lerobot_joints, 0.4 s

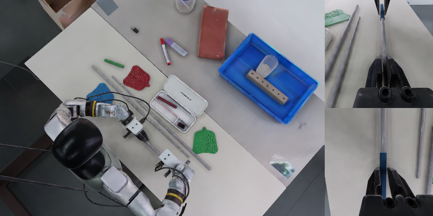R joints 2 -85 17 -15 15 7 60, 178 -237 31, 1 30 -95, 100 -7 -1, 12. L joints -27 26 -49 -4 -12 16 -43, 189 -81 20, -6 -89 -46, -100 7 0, 7. Camera 65 -269 1431, 19 16 -97, 65 -76 1
{"right_j1.pos": 1.7, "right_j2.pos": -85.4, "right_j3.pos": 17.4, "right_j4.pos": -15.3, "right_j5.pos": 15.2, "right_j6.pos": 7.3, "right_j7.pos": 59.9, "right_grip.pos": 15, "left_j1.pos": -27.1, "left_j2.pos": 26.3, "left_j3.pos": -49.4, "left_j4.pos": -3.6, "left_j5.pos": -12.2, "left_j6.pos": 16.1, "left_j7.pos": -43.4, "left_grip.pos": 9}

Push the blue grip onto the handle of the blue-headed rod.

{"right_j1.pos": -2.0, "right_j2.pos": -83.3, "right_j3.pos": 19.8, "right_j4.pos": -20.6, "right_j5.pos": 14.4, "right_j6.pos": 13.6, "right_j7.pos": 59.7, "right_grip.pos": 9, "left_j1.pos": -26.9, "left_j2.pos": 26.3, "left_j3.pos": -49.3, "left_j4.pos": -2.9, "left_j5.pos": -12.2, "left_j6.pos": 14.9, "left_j7.pos": -43.6, "left_grip.pos": 0}
